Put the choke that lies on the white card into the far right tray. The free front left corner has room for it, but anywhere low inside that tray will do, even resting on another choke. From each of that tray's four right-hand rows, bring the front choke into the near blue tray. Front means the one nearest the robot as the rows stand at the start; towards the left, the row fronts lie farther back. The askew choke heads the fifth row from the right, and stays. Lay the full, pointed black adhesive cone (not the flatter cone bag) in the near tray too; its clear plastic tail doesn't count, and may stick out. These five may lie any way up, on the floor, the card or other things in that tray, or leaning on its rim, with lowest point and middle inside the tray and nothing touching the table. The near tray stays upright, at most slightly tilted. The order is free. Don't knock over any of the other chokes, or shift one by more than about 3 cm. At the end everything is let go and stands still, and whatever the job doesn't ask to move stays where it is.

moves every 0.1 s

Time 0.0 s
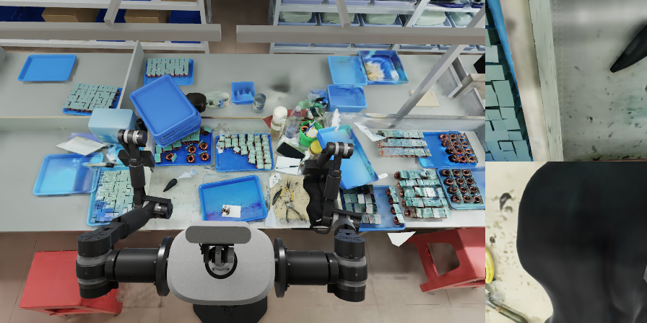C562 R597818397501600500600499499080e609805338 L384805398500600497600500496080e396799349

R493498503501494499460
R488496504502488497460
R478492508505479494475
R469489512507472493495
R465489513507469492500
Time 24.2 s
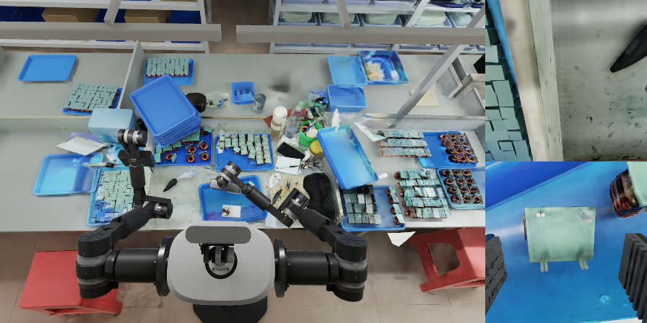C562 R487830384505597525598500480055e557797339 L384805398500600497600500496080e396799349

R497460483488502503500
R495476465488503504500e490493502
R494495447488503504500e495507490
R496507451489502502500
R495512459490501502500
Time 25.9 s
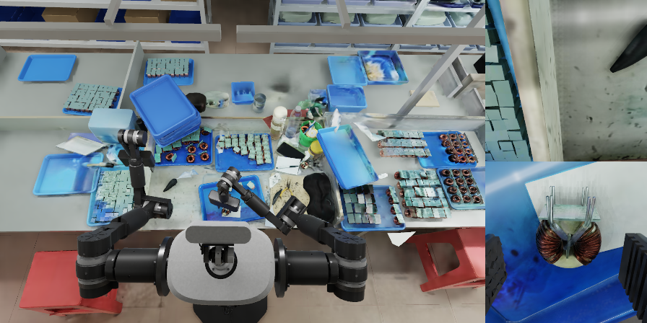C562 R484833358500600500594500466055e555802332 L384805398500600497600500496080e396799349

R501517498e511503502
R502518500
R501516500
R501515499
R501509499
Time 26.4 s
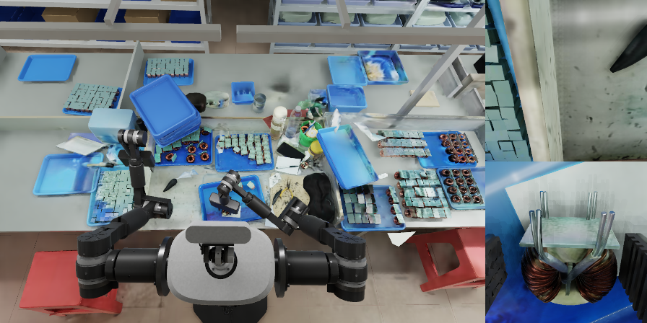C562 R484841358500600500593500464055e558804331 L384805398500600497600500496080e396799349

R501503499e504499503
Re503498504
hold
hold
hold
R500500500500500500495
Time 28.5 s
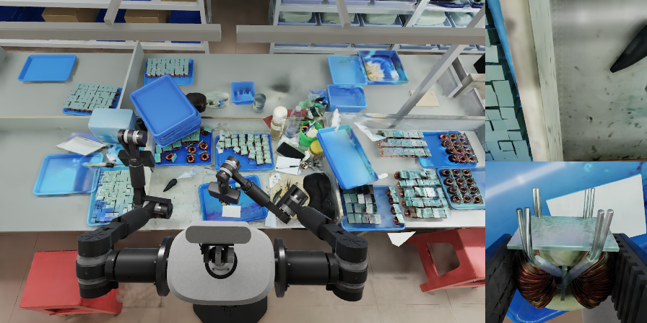C562 R485818367500600501595501468041e554791343 L384805398500600497600500496080e396799349

R502494563503498499500
R503500563502499499500
R503500562502499499500
R503500562
R503499562502499499500
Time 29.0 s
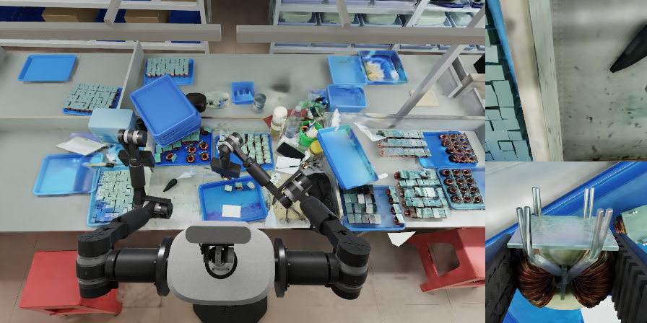C562 R486819397501600505596501471041e555778355 L384805398500600497600500496080e396799349

R502499562
R501498561501499499500
R501510555501499499500e483453513
R500519550502499499500
R501532528
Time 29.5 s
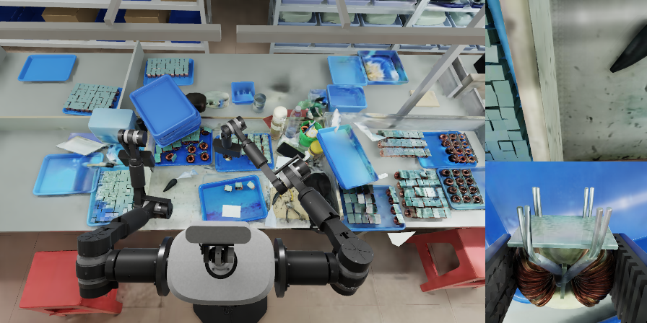C562 R487826430502600509596501473041e546755362 L384805398500600497600500496080e396799349

R500543505
R499536498
R499523496
R499515498
R499511498
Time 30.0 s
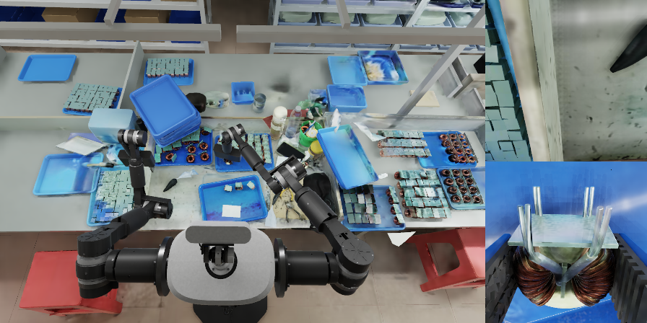C562 R487840431502600509596500473041e541751360 L384805398500600497600500496080e396799349

R499505499
hold
hold
hold
hold
hold
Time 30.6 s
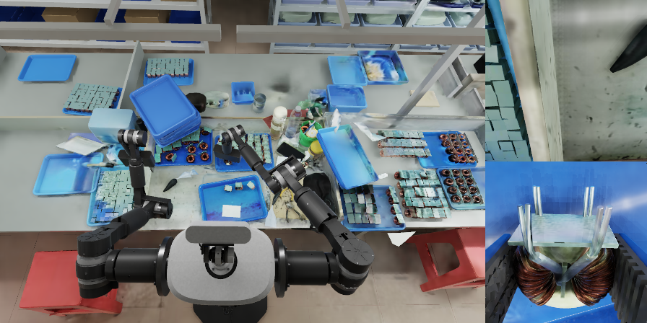C562 R487841430502600508596500473041e540749360 L384805398500600497600500496080e396799349

R499500500500500500514
R500500500500500500512
hold
hold
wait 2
R500489500
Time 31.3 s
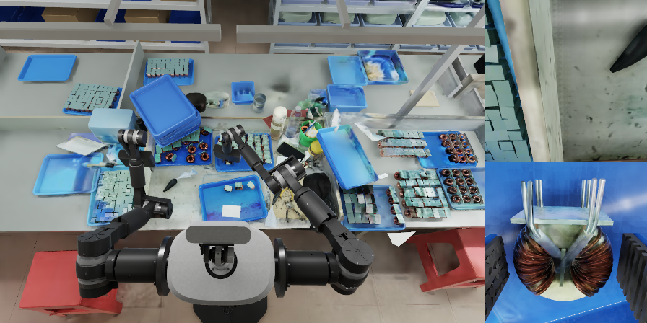C562 R487841430502600509596500473053e539749360 L384805398500600497600500496080e396799349

R500477500
R503462502501491498500
R504448503502483496500
R523455511503481495500
R544468518504479494500
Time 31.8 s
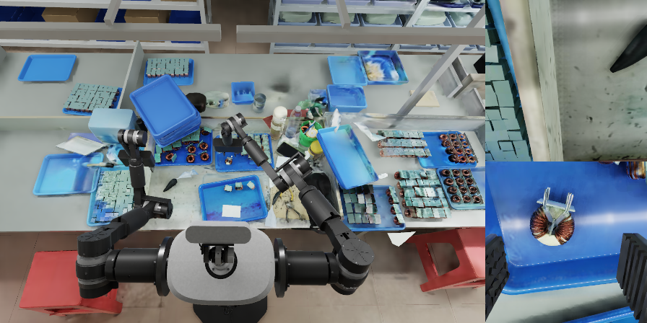C562 R492819432505599512600495499053e549753364 L384805398500600497600500496080e396799349

R554485521503481495500
R557496521502484496500
R539511517502491497500
R522522513501496498500
R507523505
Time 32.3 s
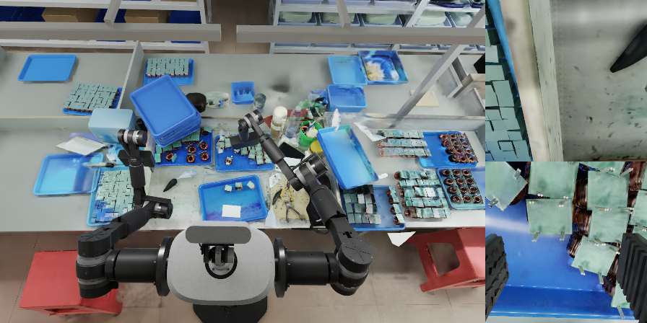C562 R511821441508598516597489520053e565759368 L384805398500600497600500496080e396799349

R500521503
R499512501
R499503499
hold
hold
R495511501500500500495
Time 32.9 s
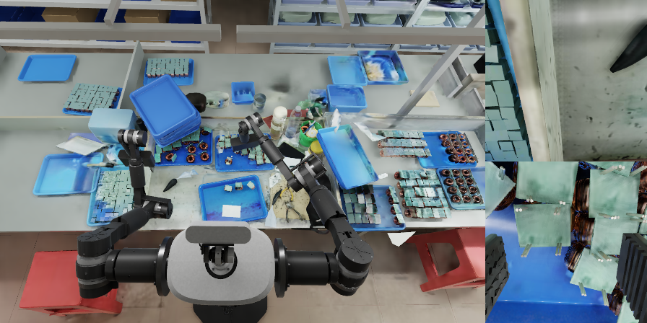C562 R511827441508598516597488520051e564759367 L384805398500600497600500496080e396799349

R491522503500500500495
R493515500500500500490
R497503498500500500490
hold
hold
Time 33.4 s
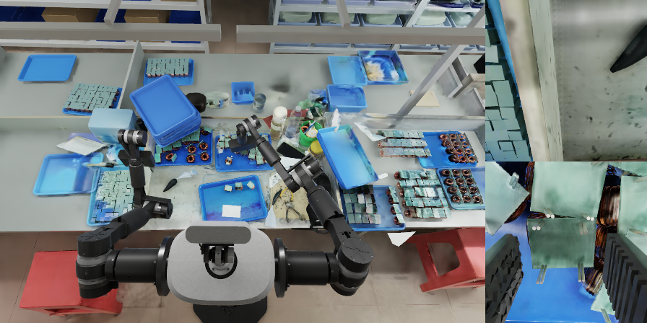C562 R509831442508598517597489520039e561759366 L384805398500600497600500496080e396799349

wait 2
R500508501
R499515501
R499510499
R499502499
hold
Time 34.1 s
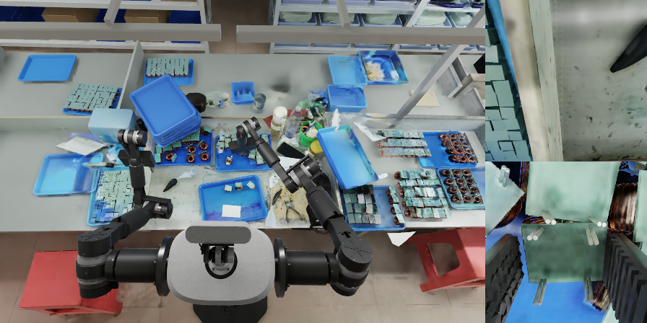C562 R509835442508598516597488520039e560760366 L384805398500600497600500496080e396799349

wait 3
R500500500500500500495
R500500500500500500495
R500501500500500500490
R500500500500500500490
R500500500500500500490
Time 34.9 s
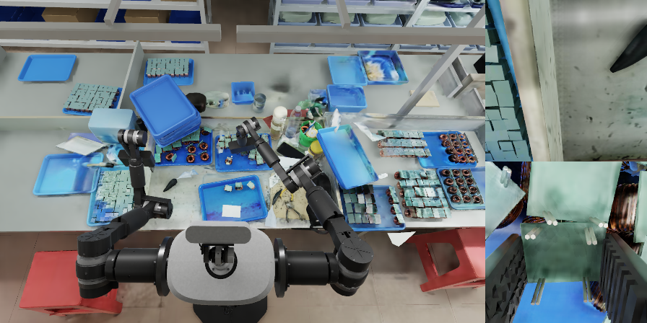C562 R509835442508598516597488520034e560760366 L384805398500600497600500496080e396799349

R500500500500500500495
R500500500500500500495
R499490498500500500495
R499480496500500500505
R499472494
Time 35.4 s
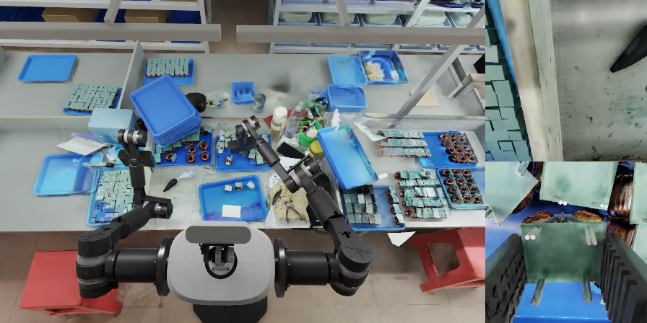C562 R508830440508598516597489520034e561760366 L384805398500600497600500496080e396799349

R500467492
R494462481
R487458470
R476476459
R467494452
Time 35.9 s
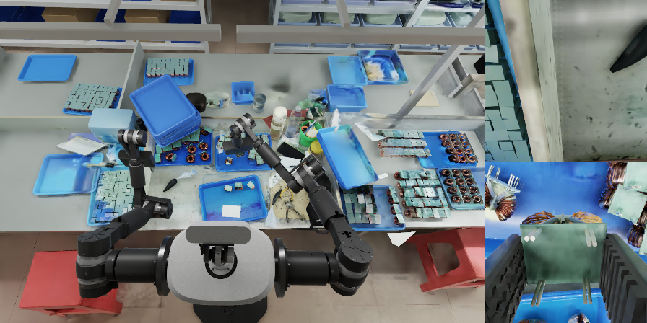C562 R501813425509598517597488519034e563762366 L384805398500600497600500496080e396799349

R463503447
R462503446
R462503446
R461502446
R461506446
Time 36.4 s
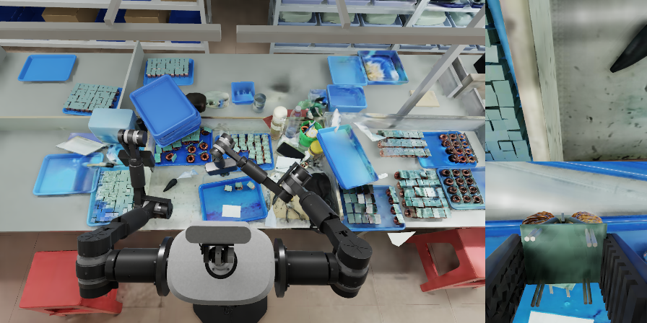C562 R483814400509598517597488519034e553769359 L384805398500600497600500496080e396799349

R462510447
R476529465
R488547482
R498541492
R501527496
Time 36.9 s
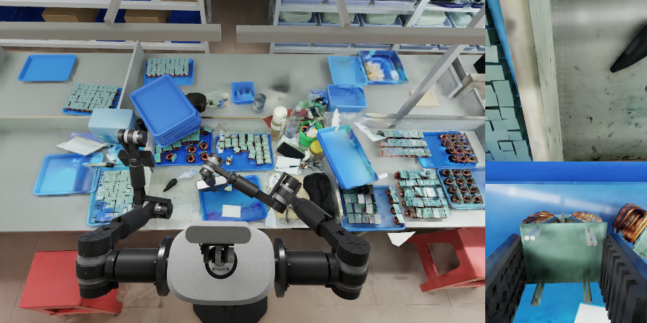C562 R472830384508598516597489520034e547778350 L384805398500600497600500496080e396799349

R501517499e504501501
R501512500e503499503
R502507501
hold
hold
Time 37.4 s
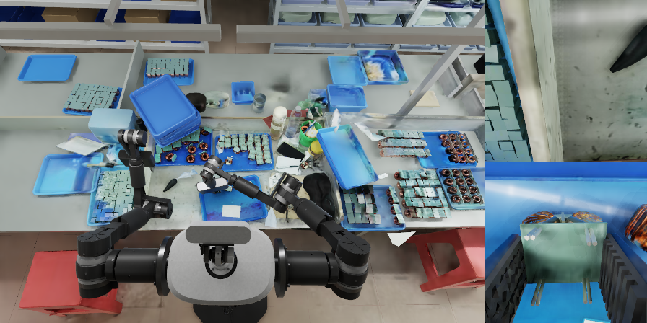C562 R472835384508598516597489521034e548779350 L384805398500600497600500496080e396799349

hold
R500500500500500500514
R500500500500500500514
R500500500500500500506
hold
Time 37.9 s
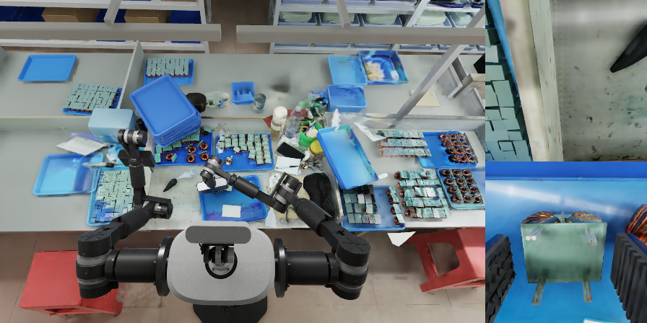C562 R472835384508598516597489521047e548779350 L384805398500600497600500496080e396799349

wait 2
R500488500
R500477500
R509464501498503502500
R519455501496505503500
R540470503497506503500
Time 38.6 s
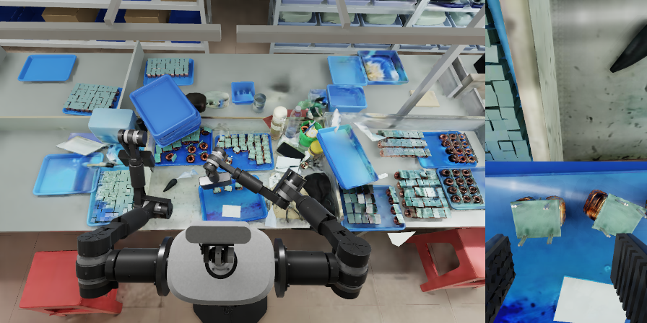C562 R476821383507599512598491517047e550776354 L384805398500600497600500496080e396799349

R559489504498506503500
R567497504497505502500
R568498504496506502500
R568497504497507503500
R569497503497506502500
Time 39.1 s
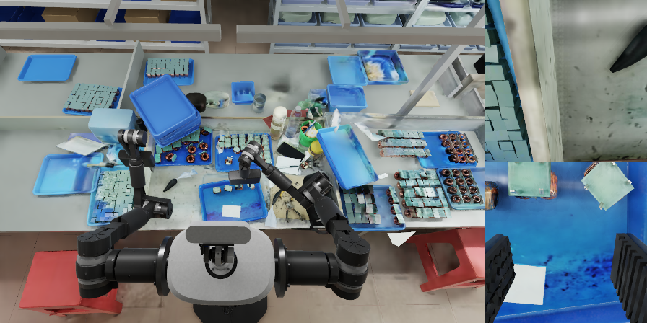C562 R512815384502600505600497507047e580785357 L384805398500600497600500496080e396799349

R565498503497506502500
R562498503497506502500
R545499502497504501500
R530499502498503501500
R515500501
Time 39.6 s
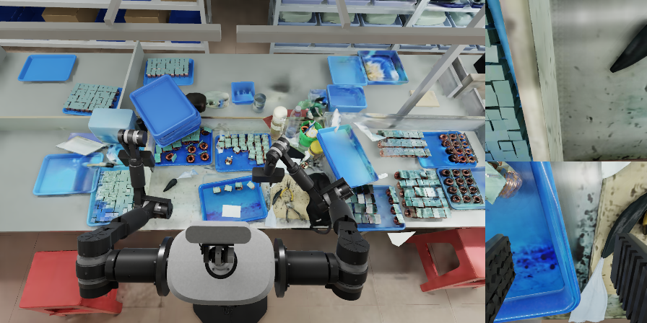C562 R535814384499600500600501499047e600788355 L384805398500600497600500496080e396799349

R505501500
hold
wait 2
L504503501500503500500e503501499
L515509503499511500500e510503496
L529517506499520500500e519506492
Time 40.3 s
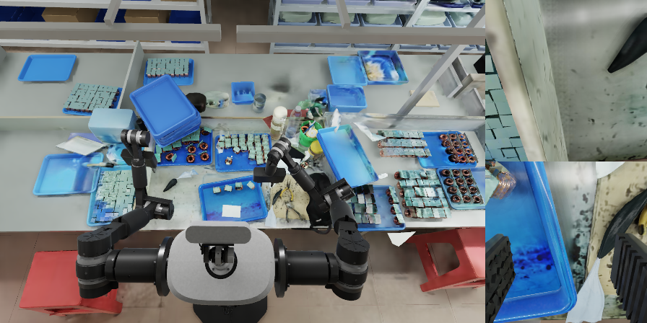C562 R536814384499600500600501499047e602788354 L388807400500600497599500484080e399800347

L540523507499527500500e526508488
L548526505498531500500e530508486
L550525503498531500500e531507485
L548522502499529500500e530506486
L539517500500523500500e524504488
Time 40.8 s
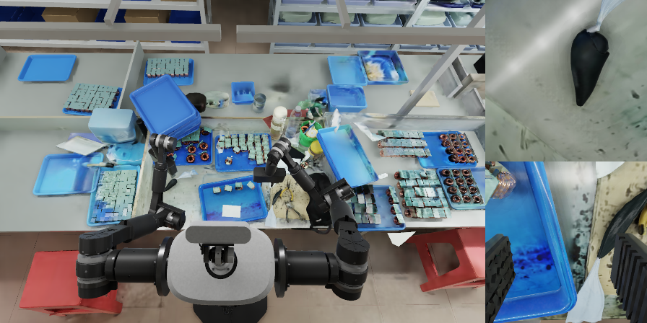C562 R536814384499600500600501499047e602788354 L409818403497600497578500438080e412803342

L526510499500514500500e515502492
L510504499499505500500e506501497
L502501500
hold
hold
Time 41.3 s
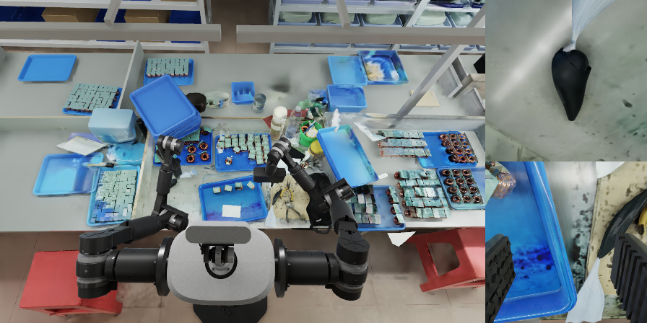C562 R536814384499600500600501499047e602788354 L415821402496600496570500429080e415803339

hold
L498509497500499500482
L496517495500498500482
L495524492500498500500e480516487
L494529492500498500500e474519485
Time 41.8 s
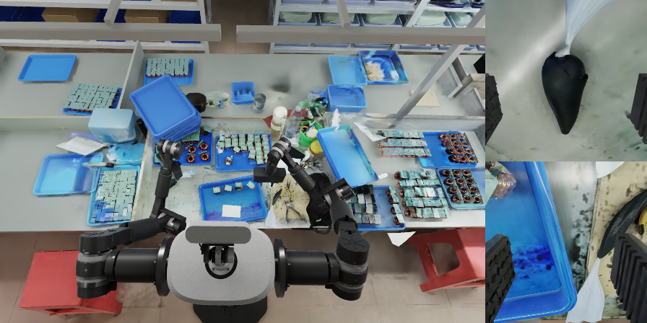C562 R536814384499600500600501499047e602788354 L415828401497600497572500431062e412807336

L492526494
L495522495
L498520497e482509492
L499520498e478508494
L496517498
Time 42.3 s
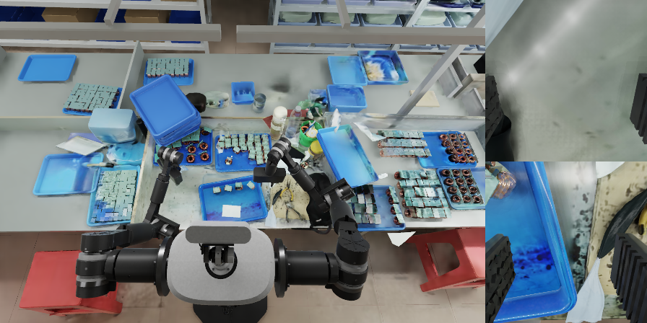C562 R536814384499600500600501499047e602788354 L413839399497600497572500431062e403813331

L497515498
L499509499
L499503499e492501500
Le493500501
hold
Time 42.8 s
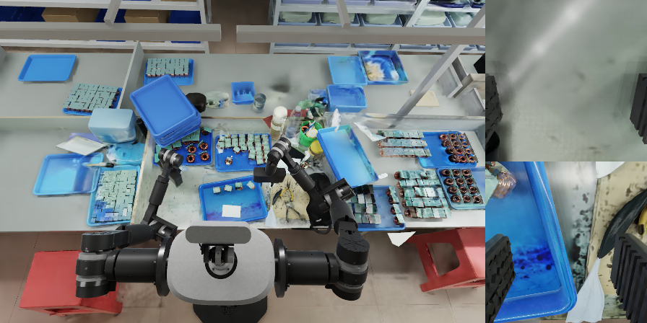C562 R536814384499600500600501499047e602788354 L413842399497600496572500431062e401814330

hold
hold
L502479499500500500494
L502458498500500500494
L503471501
L502492502e496497505
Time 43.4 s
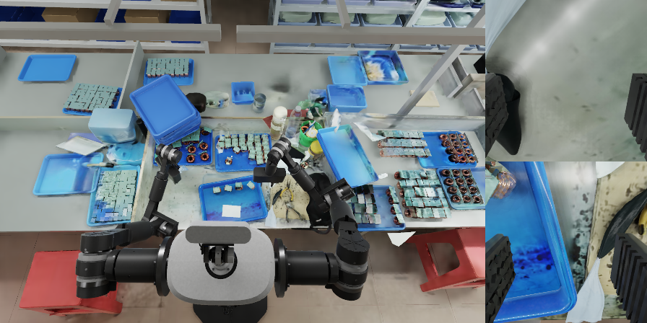C562 R536814384499600500600501499047e602788354 L413832398497600497572500431057e402811334

L500500500e494500501
hold
hold
hold
L498498503501499500500e504499500
L492495510503498500500e512497500
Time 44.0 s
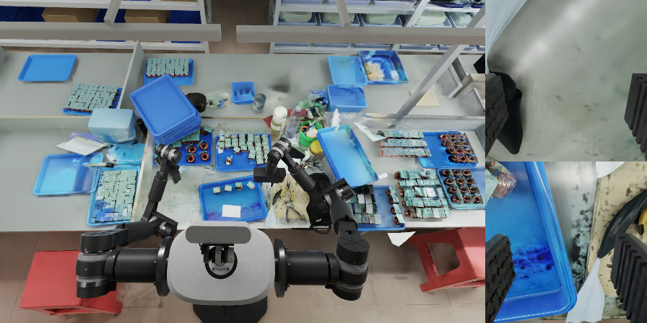C562 R536814384499600500600501499047e602788354 L412832399496600498573501432057e402811334

L485492515505497501500e521495501
L480491514505497503500e528493500
L479492510504497504500e529492500
L484495505502497503500e526492500
L490497501e517494500
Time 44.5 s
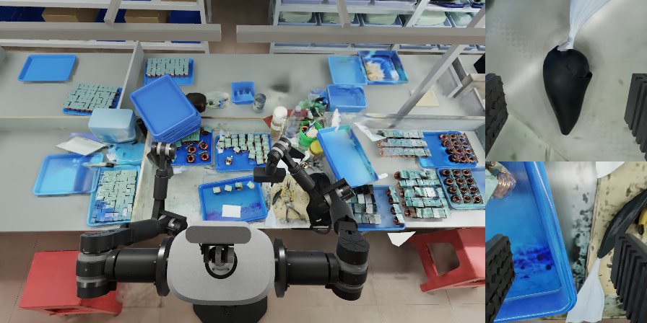C562 R536814384499600500600501499047e602788354 L401828405490599504575511435057e414808334

L498499500e507497500
hold
hold
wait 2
L496520499500502500500
L493539498499504500500
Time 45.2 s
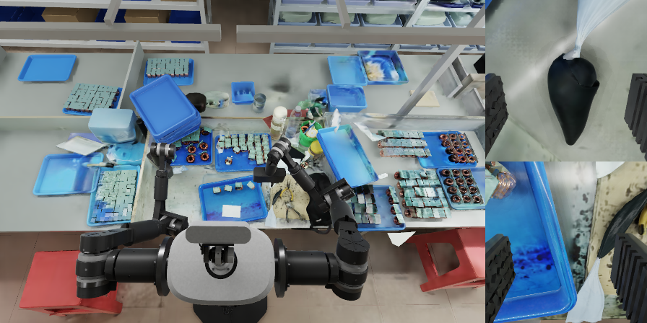C562 R536814384499600500600501499047e602788354 L401830406491599506575511435057e415808333

L494528495498502501500e481514488
L497508496e485507496
L497501499
hold
hold
L499509500
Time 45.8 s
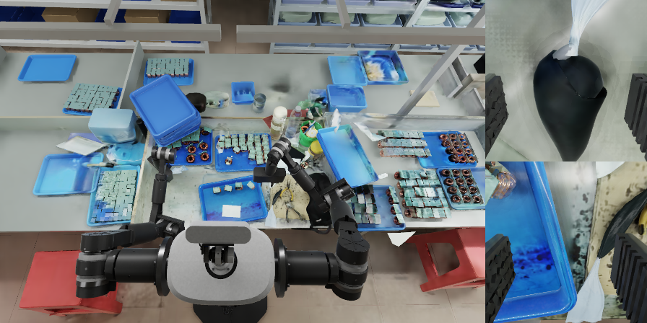C562 R536814384499600500600501499047e602788354 L399838405490599504573510433057e410812329

L498518501
L498512500e486506495
L499504498e487504499
L497500500
hold
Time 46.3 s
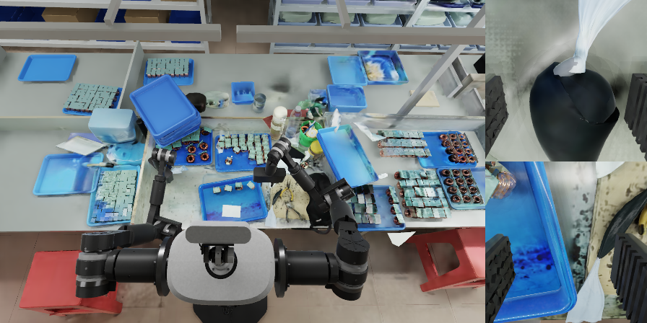C562 R536814384499600500600501499047e602788354 L399842405490599504573510433057e406813328

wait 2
L500500500500500500495
L500500500500500500495
L500500500500500500490
L500500500500500500490
L500500500500500500490
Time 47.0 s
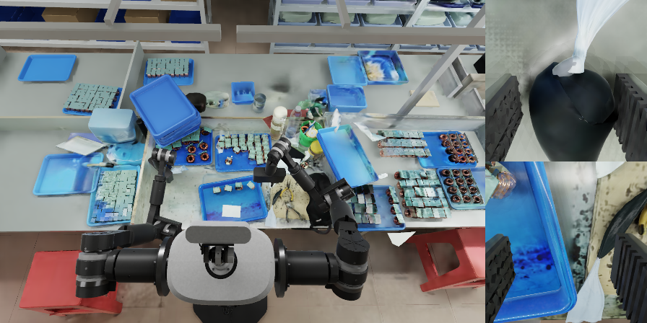C562 R536814384499600500600501499047e602788354 L399842405490599504573510433040e406813328

L500500500500500500490
L500500500500500500490
L501500500500500500490
L500500500500500500490
L500500500500500500495
